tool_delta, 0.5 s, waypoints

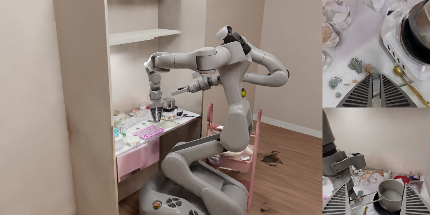R 100 631 2033, -86 38 35, 38 2 92, 119. L -28 816 1991, 5 98 21, 97 -9 21, 16. Camera 836, 0 34 94, 100 0 0

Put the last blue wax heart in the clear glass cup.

R500500500500500500501 L497494471500500500487
